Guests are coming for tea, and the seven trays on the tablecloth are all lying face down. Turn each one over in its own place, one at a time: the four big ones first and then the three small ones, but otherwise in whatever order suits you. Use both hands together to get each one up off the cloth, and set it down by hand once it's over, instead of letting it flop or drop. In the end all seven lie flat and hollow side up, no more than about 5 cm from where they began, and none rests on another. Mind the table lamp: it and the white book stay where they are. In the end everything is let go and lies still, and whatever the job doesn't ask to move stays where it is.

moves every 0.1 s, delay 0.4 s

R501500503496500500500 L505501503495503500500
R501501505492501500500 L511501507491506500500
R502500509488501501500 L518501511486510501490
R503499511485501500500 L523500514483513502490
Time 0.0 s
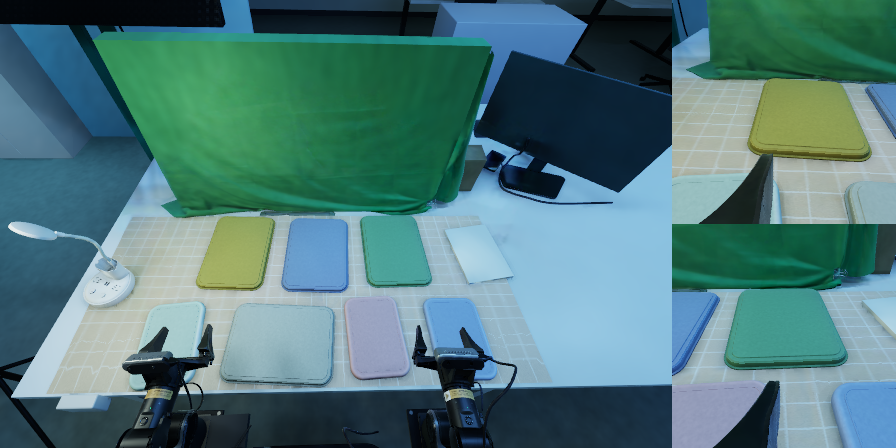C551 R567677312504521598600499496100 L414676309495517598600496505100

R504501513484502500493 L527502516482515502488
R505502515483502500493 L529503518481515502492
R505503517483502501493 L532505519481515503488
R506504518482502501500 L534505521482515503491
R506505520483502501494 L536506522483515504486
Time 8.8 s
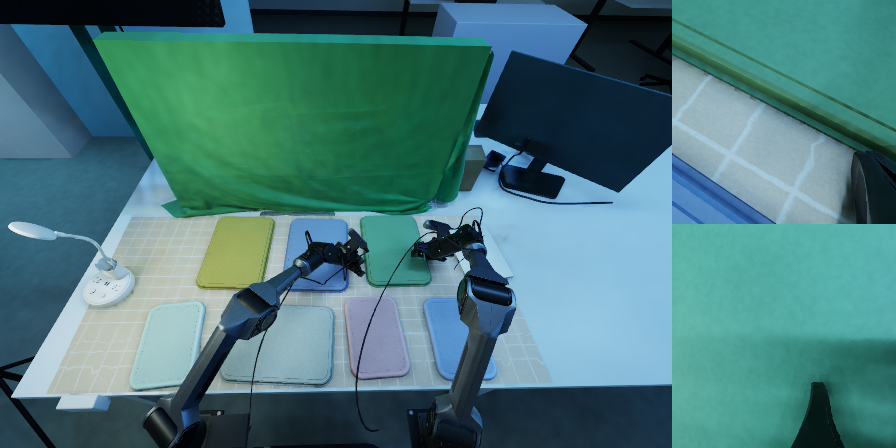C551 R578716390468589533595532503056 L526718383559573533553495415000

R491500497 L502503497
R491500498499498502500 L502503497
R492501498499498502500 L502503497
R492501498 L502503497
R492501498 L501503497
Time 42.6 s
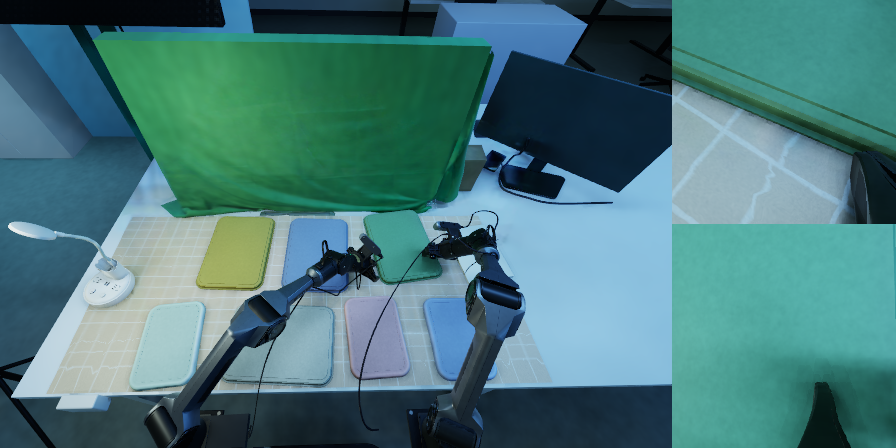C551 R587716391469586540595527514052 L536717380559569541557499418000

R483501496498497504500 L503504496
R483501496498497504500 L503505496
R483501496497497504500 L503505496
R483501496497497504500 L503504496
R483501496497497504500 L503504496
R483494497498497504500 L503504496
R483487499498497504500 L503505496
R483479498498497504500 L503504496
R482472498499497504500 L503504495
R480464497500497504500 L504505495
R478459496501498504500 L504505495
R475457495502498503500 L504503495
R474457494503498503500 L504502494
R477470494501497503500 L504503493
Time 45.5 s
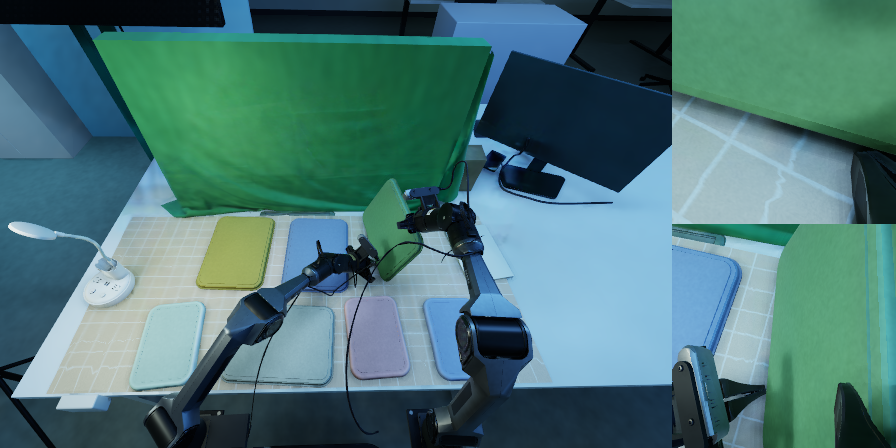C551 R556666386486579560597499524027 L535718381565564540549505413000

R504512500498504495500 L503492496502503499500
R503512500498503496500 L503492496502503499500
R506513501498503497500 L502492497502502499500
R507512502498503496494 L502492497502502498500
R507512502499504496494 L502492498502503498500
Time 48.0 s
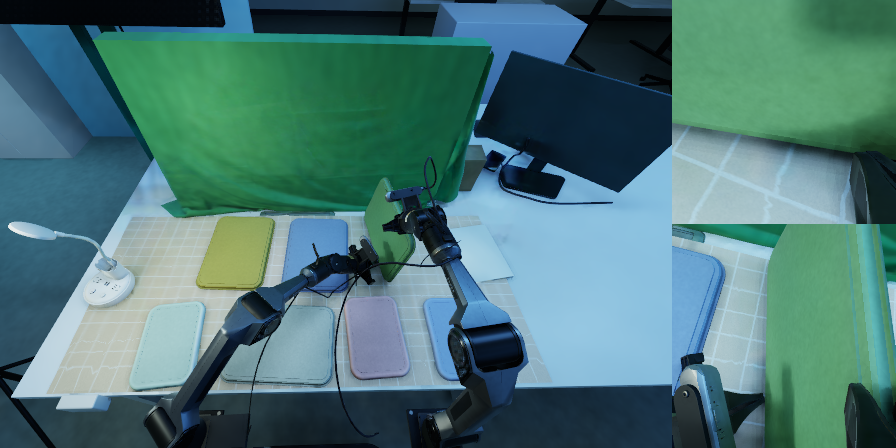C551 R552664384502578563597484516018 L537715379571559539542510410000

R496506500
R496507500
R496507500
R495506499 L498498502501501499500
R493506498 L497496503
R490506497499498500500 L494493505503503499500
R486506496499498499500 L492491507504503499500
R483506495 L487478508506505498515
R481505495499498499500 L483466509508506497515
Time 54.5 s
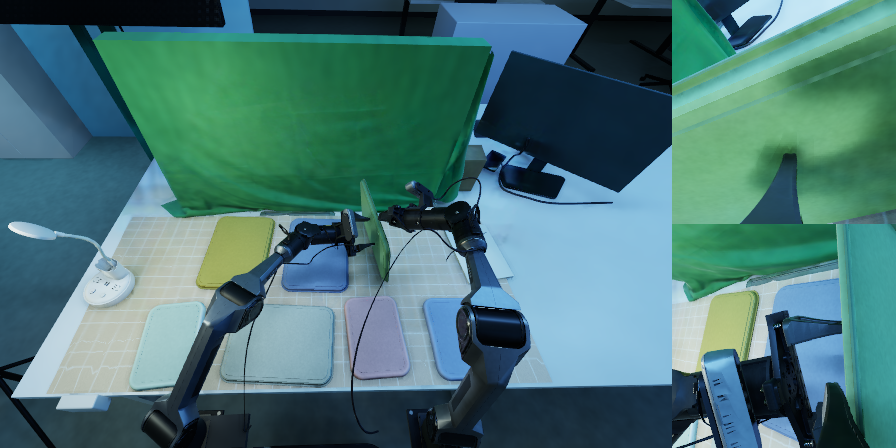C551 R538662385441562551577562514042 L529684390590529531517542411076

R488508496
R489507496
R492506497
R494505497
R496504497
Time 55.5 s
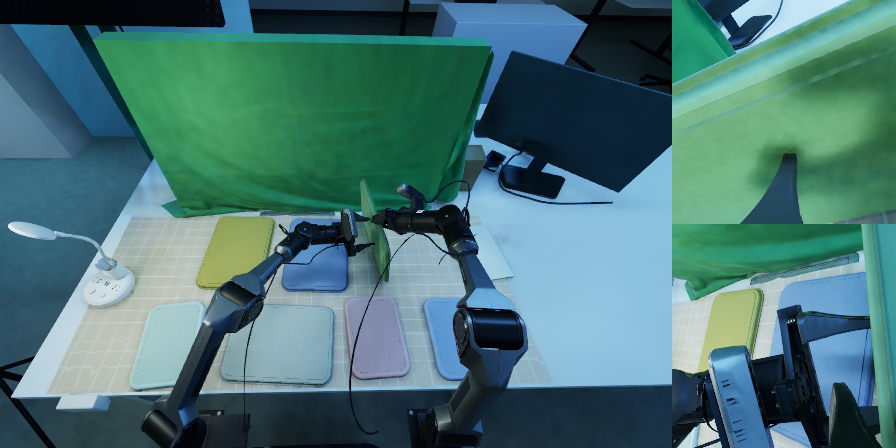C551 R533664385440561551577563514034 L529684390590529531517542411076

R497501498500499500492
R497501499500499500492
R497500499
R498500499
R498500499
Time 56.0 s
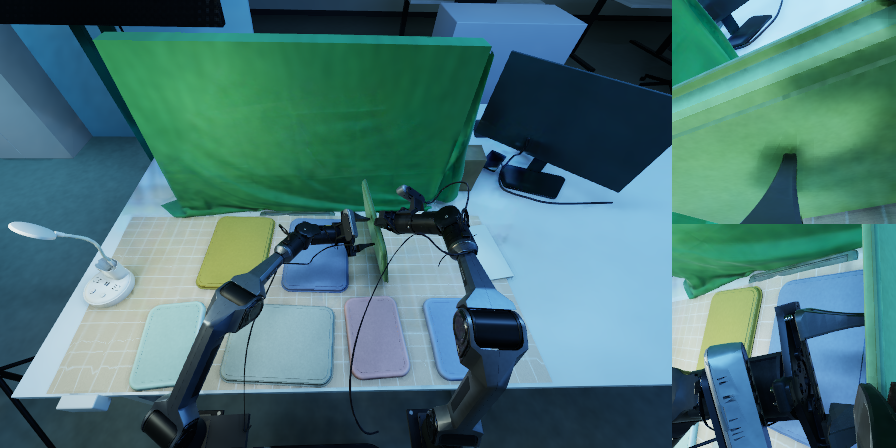C551 R533665384440562551577562514009 L529684390590529531517542411076

R498500499
R498500499
R498500499
R498500499
hold
R499494500 L501500500
R499488500 L502500500
R499489500500501497492 L487500498498501502500
R499491500501501492492 L472501494496502505500
R500493500502501493492 L473503494496502505500
R506493502504503489492 L471500497493497503500
R509495505505505486492 L468499499489491503500
R512497507506507482492 L467501498486486502495
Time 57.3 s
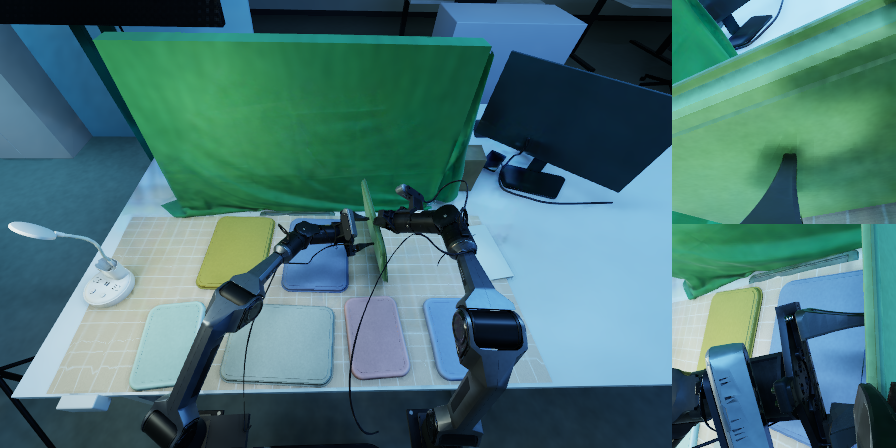C551 R530664384441564550578561514009 L527684389590531530516540410076

R513498510507507481492 L466501501484482501495
R513499511507507481492 L466503504484480500494
R514500511508507481492 L465505505483479500500
R514500511508508481492 L465507504483479500495
R514501511508507480492 L465507503483480500500
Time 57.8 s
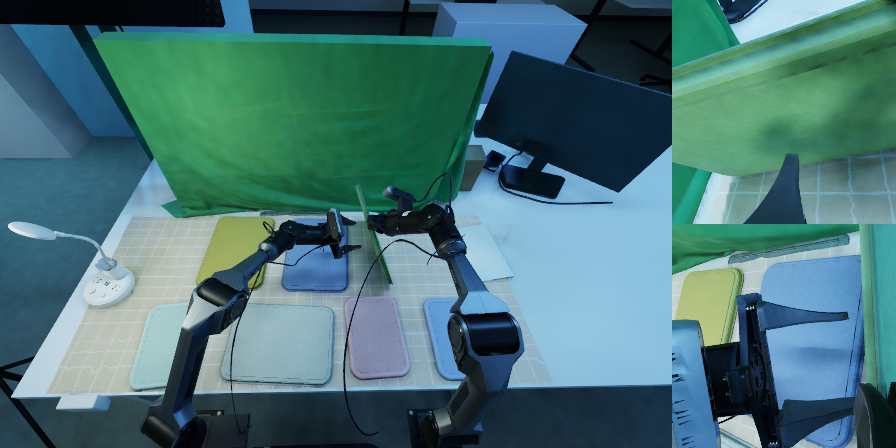C551 R528667381453573550587546515009 L516683385587538533523528407072

R514503511508507480492 L465509503483480500500
R513505511508506480492 L465510502483480501500
R512509512508506481492 L464512502483480501494
R511513512508505481492 L464513502484480501494
R511517512507505481492 L463514501484480501494
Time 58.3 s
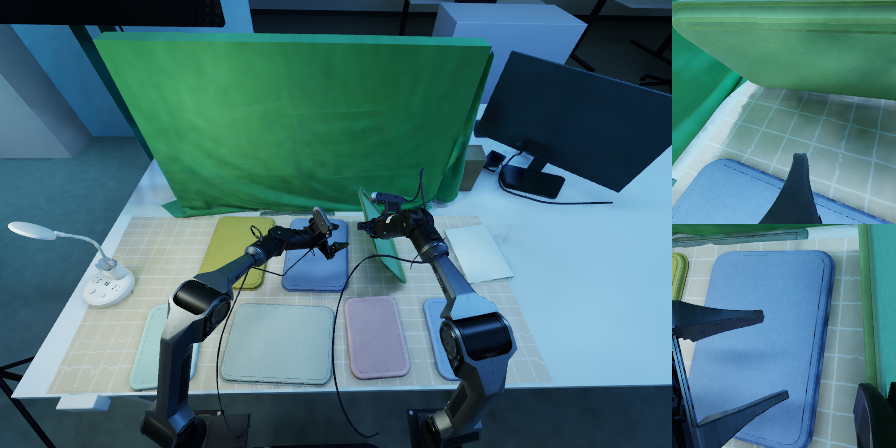C551 R528671381475581553597522512009 L504684385577546544547506412065

R510518512507505481492 L463515501484481502500
R509522513507504482492 L463515501484481502500
R509526513507504483492 L463516501484481501500
R508531512506503488492 L465516501485481501500
R507535512505502493492 L466516500486481501500
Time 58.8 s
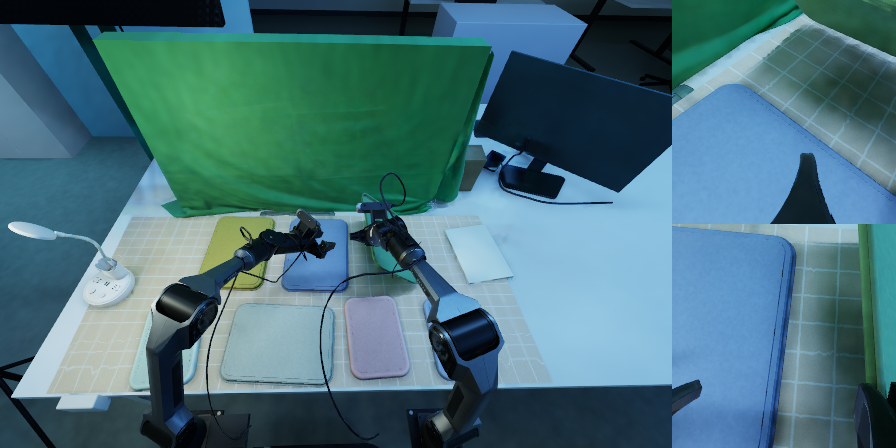C551 R529680381499583556600496508009 L493688383566557549567486427056

R506526512505501496492 L473513501490485502500
R506531510504501498492 L473513501490486502500
R507539508503502499492 L471514501490486502500
R507536507 L474512501491487501500
R508536506501502499492 L475513500491488501500
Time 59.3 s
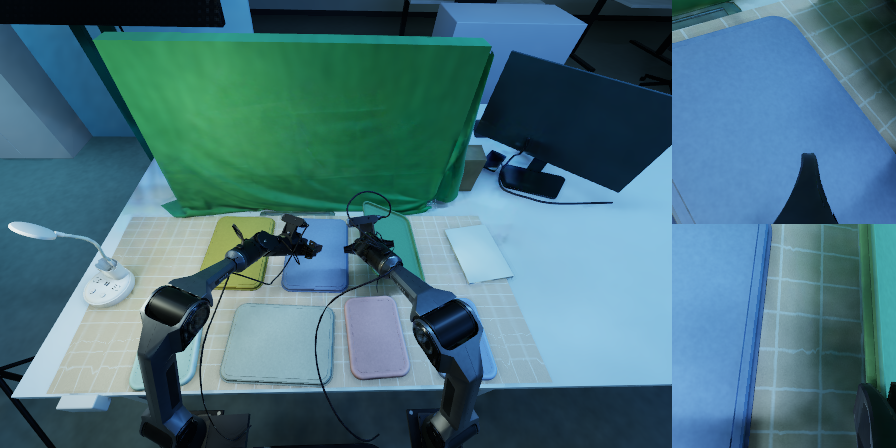C551 R529693382513579560598480506009 L482694382554568549582472449056

R508533505 L477512499491489501500
R507531505 L478512498491490502500
R507527505 L480512497492492502500
R508518505 L485509498495495502500
R507512504 L486509499495495501500
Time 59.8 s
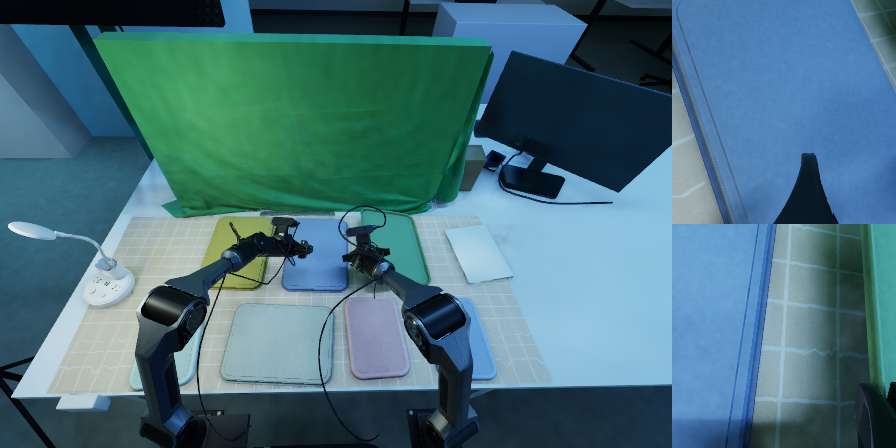C551 R529705383514578561597477506008 L475698382546574549588467467056

R507509504 L486510499495494501500
R507509504 L485511498495494501500
R507509504 L485511499495494502500
R507509504 L486512498495495502500
R507510504 L486513498495495502500
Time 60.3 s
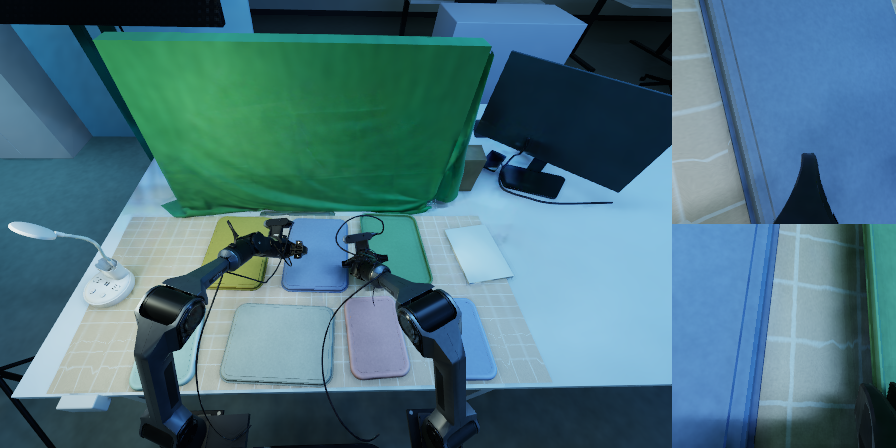C551 R529712383515578561597477506007 L471700382542578546591464477056

R507510504 L486513499495495502500
R507509504 L488512499496496502500
R507507504 L490510499497497502500
R506506504 L492508499498498502500
R507505504 L492507500
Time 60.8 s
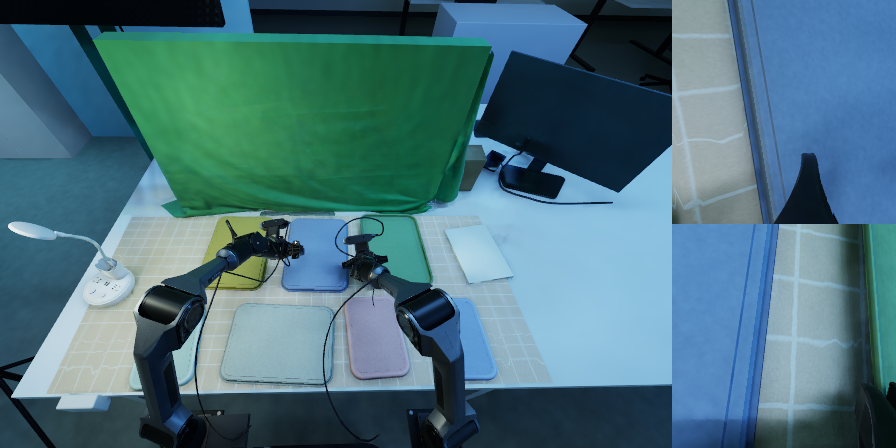C551 R529714383515578561597477506007 L468702381540580544592463485056

R507505504 L493507500
R506504503 L493507500
R505503502 L495505500
R503502501 L496504499
L498503499
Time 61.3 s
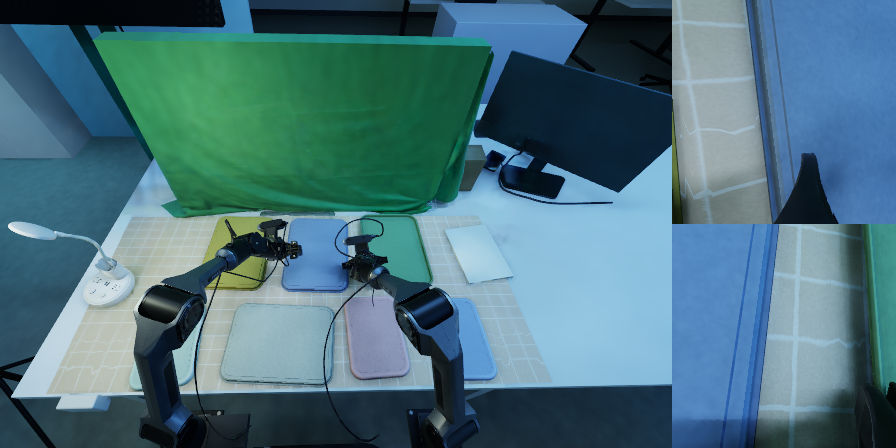C551 R530715383515578561597477505007 L467703381538581543592463488056

hold
hold
hold
hold
hold
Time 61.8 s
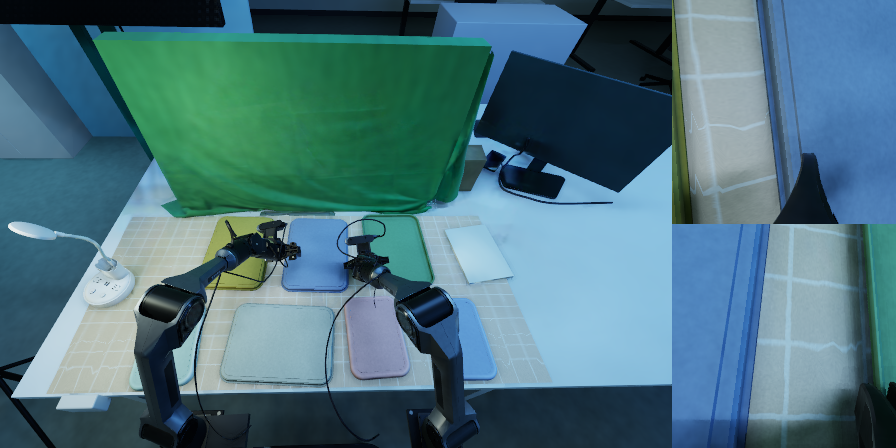C551 R531716384515578561597478504007 L465704381537582543593464489056

R501499500500501499518 L498494501
R500500499500501499518 L497489501499499500500
R496485502503500500513 L495496500497497500500
R491470505506499501500 L494502501497496500500
R488457505509499501500 L495505502498497499500
R487450506510499501500 L497507502
R489460505508499501500 L499506501
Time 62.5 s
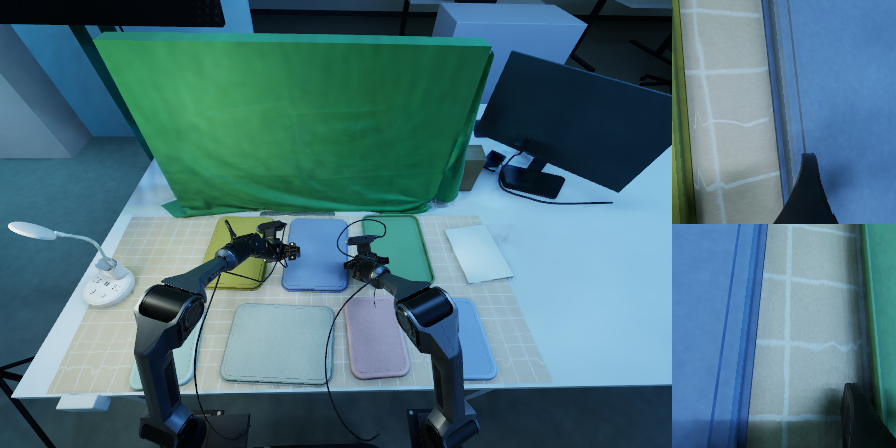C551 R531716384515578561598479503023 L465705380536584541593465491056

R490475503506491501495 L500503501
R490487499505484501495 L501500502
R488494497504479502490 L501498502
R487497496503476503493 L501498502
R486498496503475504492 L502498502
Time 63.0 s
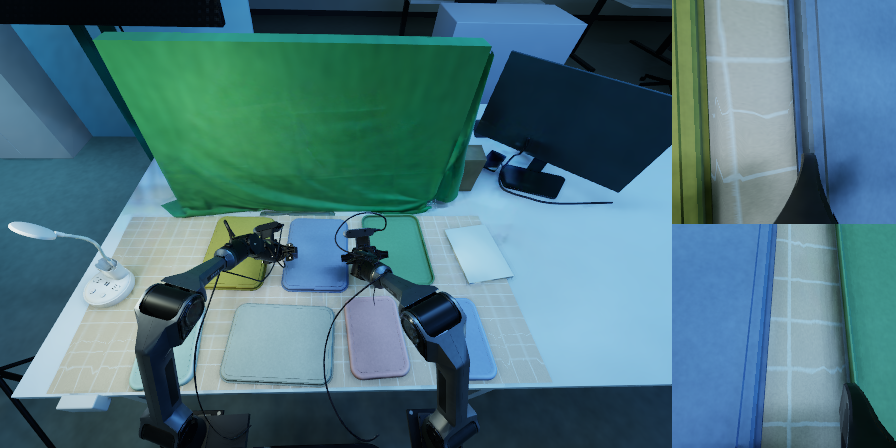C551 R528704385513572568598481502022 L462707380535585540593464495056

R486498495503475505494 L501498502
R486499495503475505489
R486499494503475506493
R485499494503475506500
R486499494503476506500
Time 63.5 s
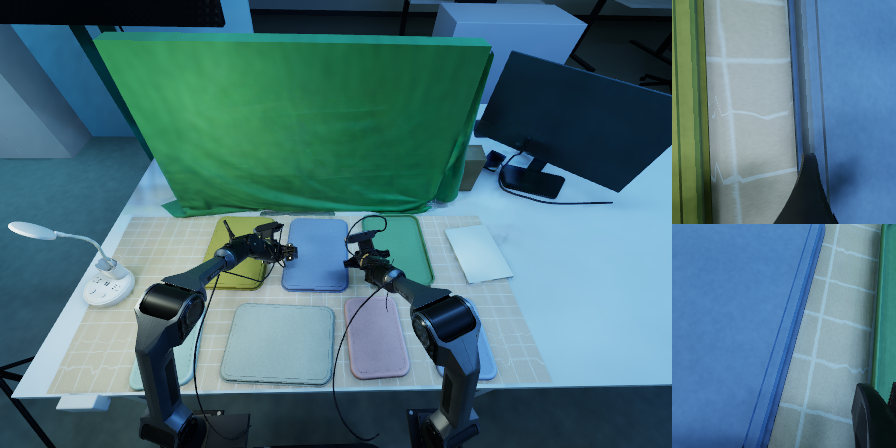C551 R525706383488571569595488529007 L462707381535584541593464495056

R488499495502483505500
R490502494501485505500
R490504494501484504500
R490505494501483504500
R490504494501484504500
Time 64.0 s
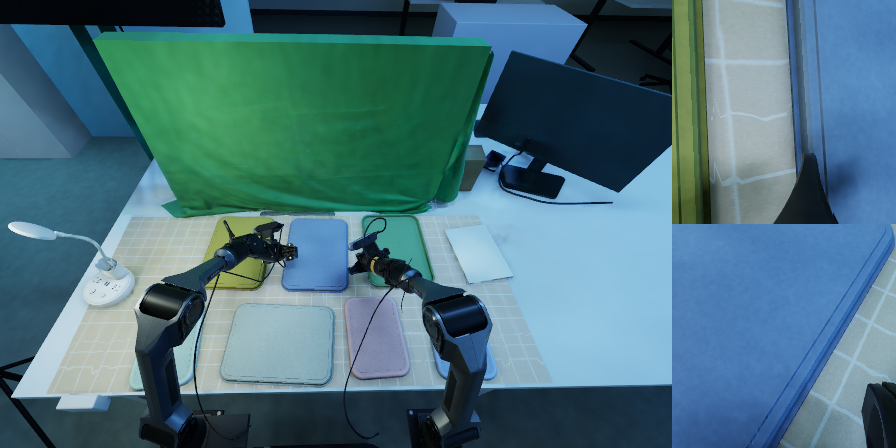C551 R521706382462567564584496554000 L463707381535584541593464495056

R491501496502486504500
R492497499503490503500
R494495502503493501500
R495494503504496500500
R496494504503497500500
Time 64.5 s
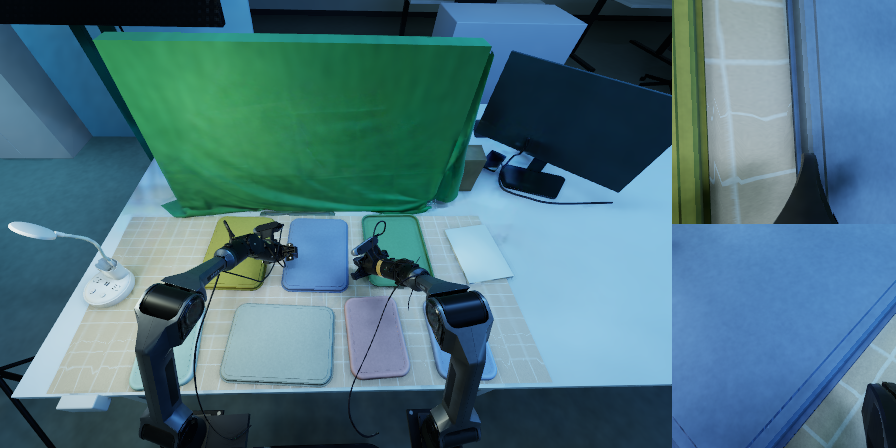C551 R519710379447565554573503568000 L463707381535584541593464495056

R496494503503497500500
R496494504503498501500
R497495503502498500500
R498497502
R499498501
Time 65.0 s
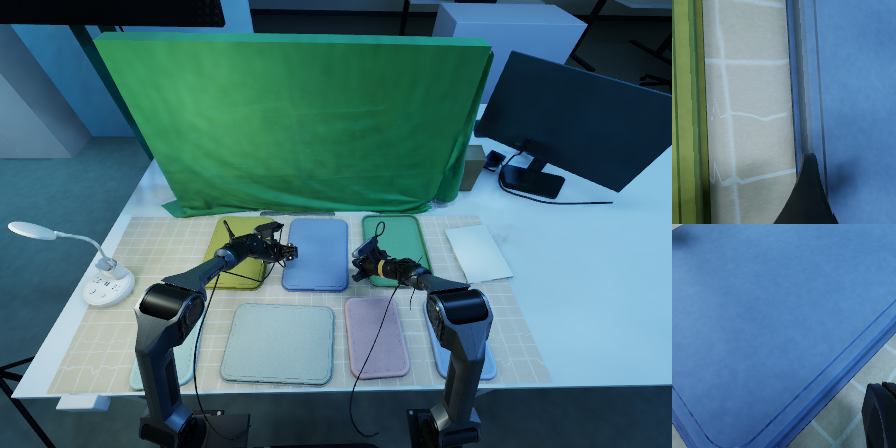C551 R518710378444564552570504571000 L463707381535584541593464495056

hold
hold
hold
R500513498498500499500 L499515498497500502500
R501524496496500498500 L497529496494500503500
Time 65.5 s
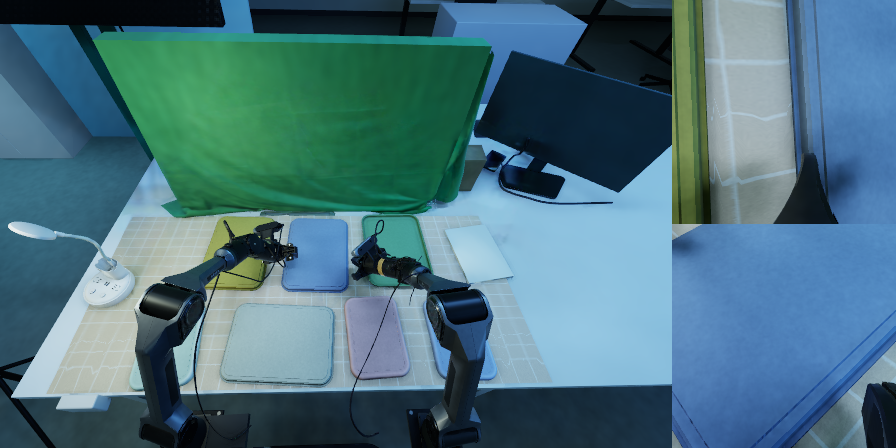C551 R518709379443563553569502572000 L463707381535584541593464495056

R501522496496500498500 L497527496494500503500
R501521496496501498500 L497523496495500503500
R502520496496501498500 L497517497496500502500
R502515497497501499500 L498510498
R502509499 L499507498
R501504500 L499506496
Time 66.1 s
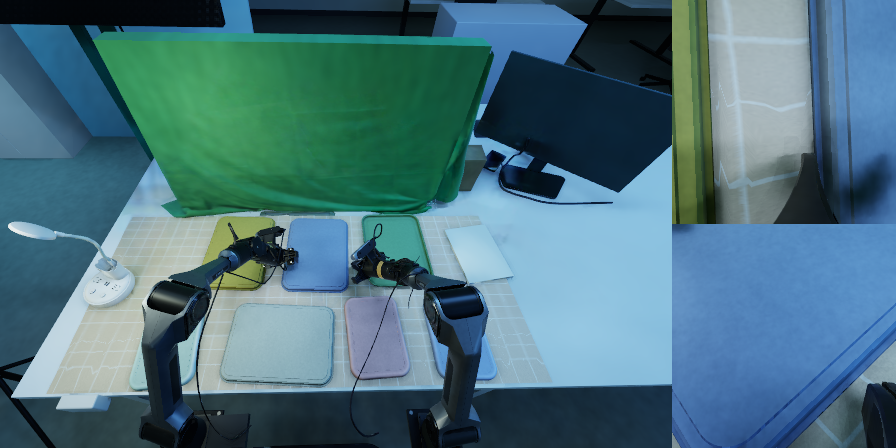C551 R518715378443566550569504573000 L462715379534587536594465496056

R501502500 L498506496
R499502500 L503506496
R498501500 L508506495
R497502500 L512505495
R497502500 L516505494
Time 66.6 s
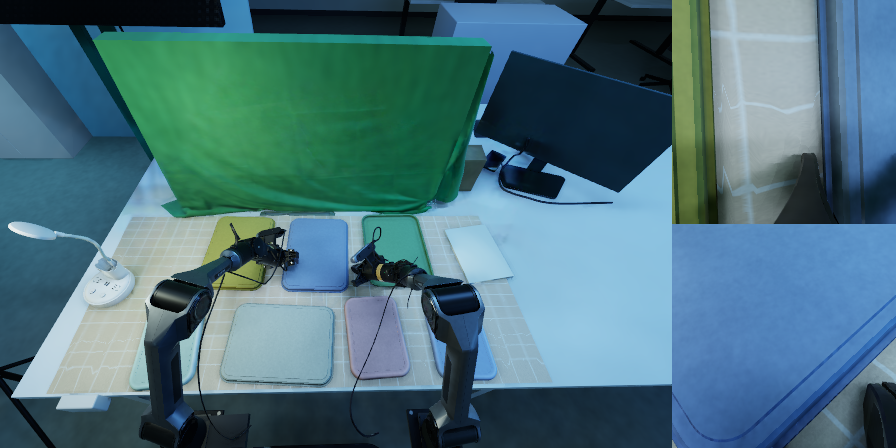C551 R518718377444567548569506573000 L462715380534587536594466496056

R497502501 L517505494
R497502501 L515505494
R498501502 L514504494
R497502500 L514504493
R495502500 L516503492
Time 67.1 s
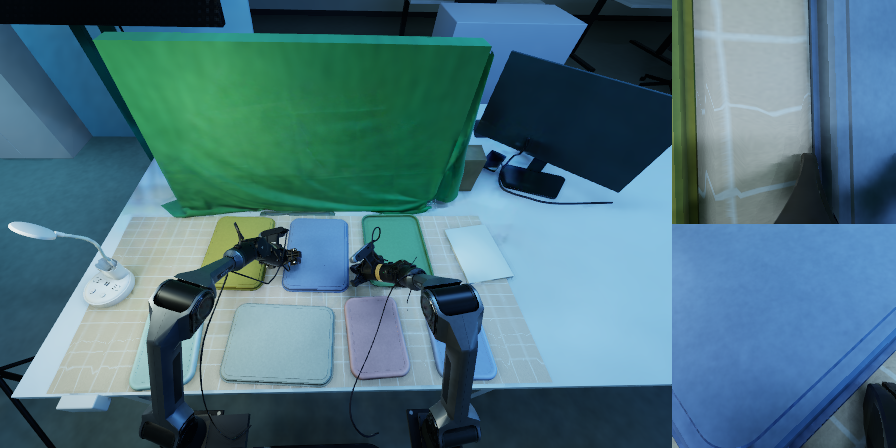C551 R517718377443567548569506572000 L465715380533587536594466497056

R494502499 L518502491
R493502498 L519502490498502500500
R493502497 L518502490498502500500
R492502497 L518502490498503499500
R492502496 L518502490498503499500
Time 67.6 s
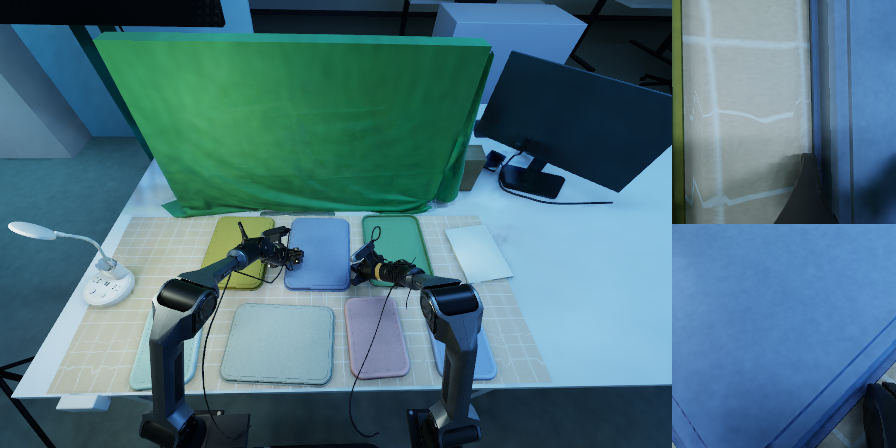C551 R518718378445567549570505571000 L466715381531588537594467499056

R492502497 L517501490498503499500
R492502496 L517502490498503499500
R493502496 L517502490498503499500
R492502496 L517501490498503499500
R493502496 L516501491498503499500
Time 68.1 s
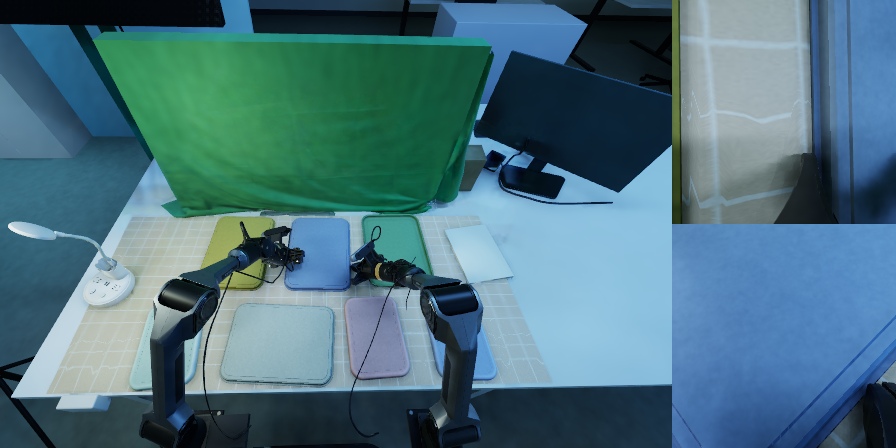C551 R518718378446568550571505571000 L466715381531588537595468499056

R493501496 L515501491498502499500
R492502496 L515501491498502499500
R493502495 L515501491498502499500
R493501495 L515502491498502499500
R492502495 L515502491498502499500
R492502495 L515501491498502499500
R492502495 L515501491498502499500
R492502495 L515501491498503499500
R492501495 L515501491498502499500
R492501495 L519494496498502499500
R492502495 L523487500498502499500
R492502495 L523479499500502499500
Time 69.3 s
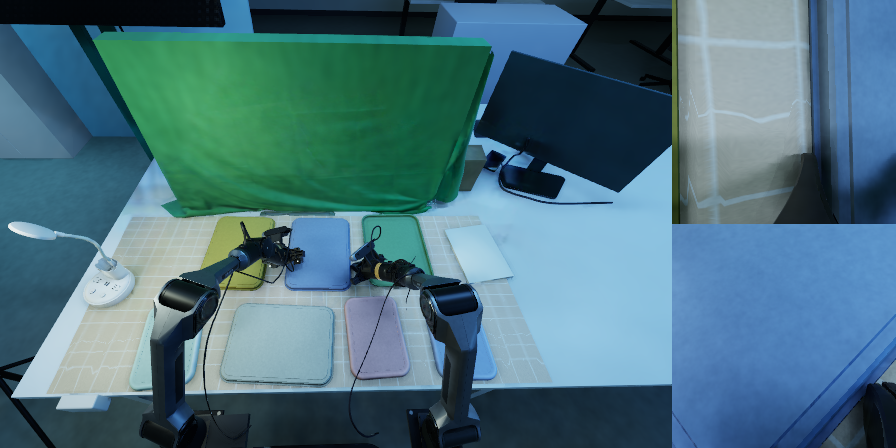C551 R518718379446568550571504570000 L466715381530588537595468499056

R491502494499497501500 L522471497503501498500
R490502493499497501500 L523460495506500497500
R490502493499497501500 L526449494509499496500
R489501493499497501500 L530445492511499496492
R488500492498496502500 L533447488511500496492
R488500492498496502500 L532462488508500496495
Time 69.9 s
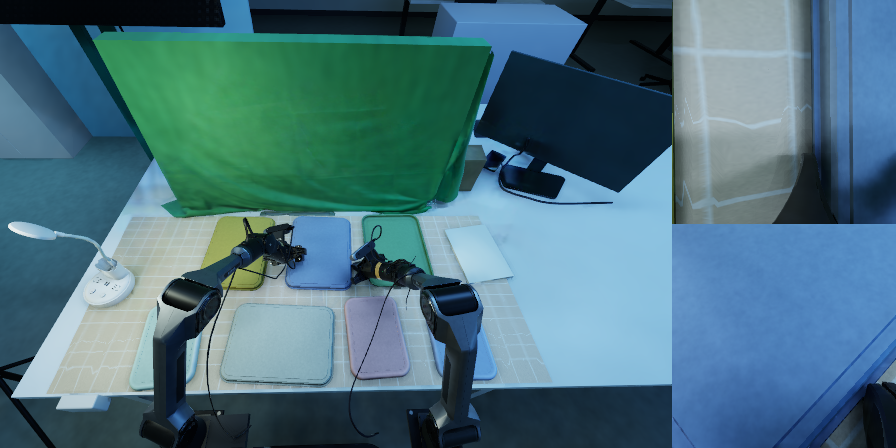C551 R519718379447568551572503569000 L467712382528589536595470500057

R487499492499496502500 L538469486506502496493
R486498492499495502500 L543474485506503497493
R485498491499494502500 L549474483506505498500
R484498491501492502500 L551473483507503501493
R483497491502491502500 L549475483506501505494
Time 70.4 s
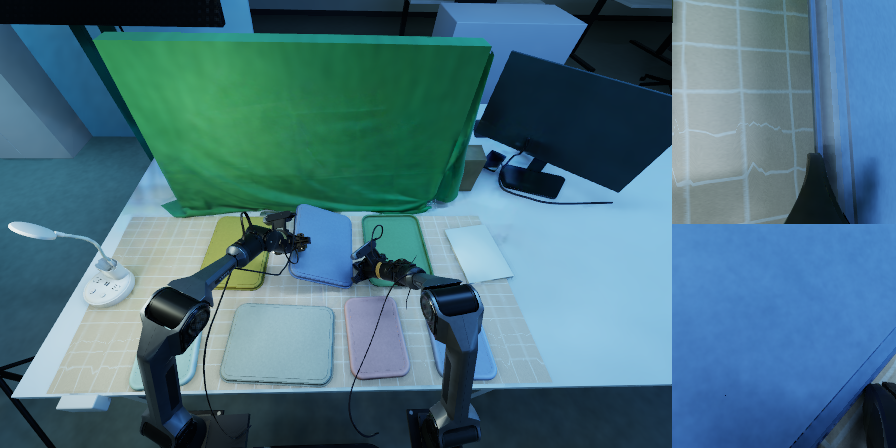C551 R520718380449569552574504567000 L472692383527582550595470497047

R481497491504488501500 L543484484505499509492
R480496490505487502500 L534493485504497512494
R480496491505487503500 L525503489503496514493
R481495491505487503500 L519508493502495515495
R482494491505488503500 L515510496502495515493
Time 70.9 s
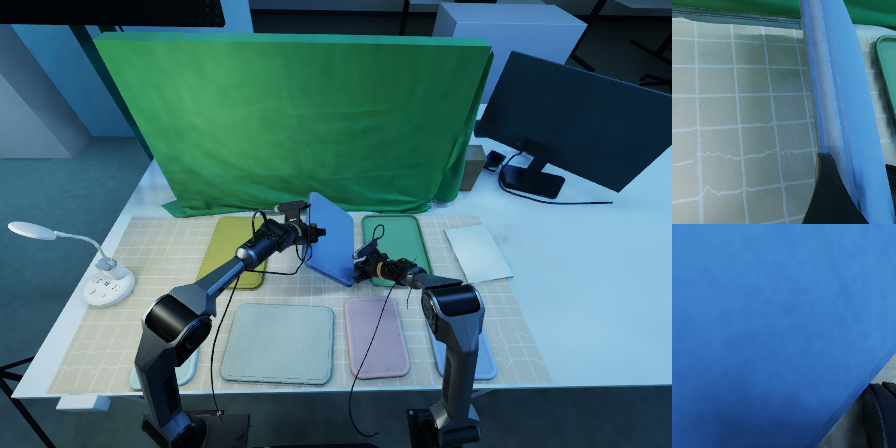C551 R521718380450569552573501568000 L486673382526573563596475490037

R484494492505489503500 L512511497502495514495
R486494492504491504500 L505516498500496511500
R488494493504492504500 L502516500499495509500
R490494494503493503500 L500515502499495508500
R492494495503494503500 L498515503498495507500
